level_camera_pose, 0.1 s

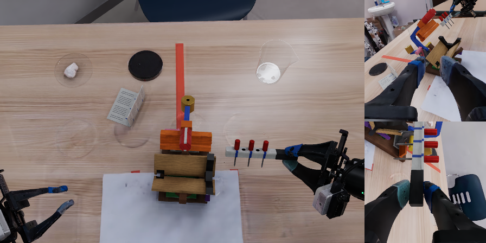R 195 679 173, -86 30 42, 3 -78 62, 15. L -188 615 90, 89 2 45, 44 20 -88, 17. Camera 814, 0 94 33, 100 0 0
R549670293414530542503422562015 L453654272589502545544520412017

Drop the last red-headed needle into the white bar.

R548670295414531541503423564000 L453654273590502544543521412016
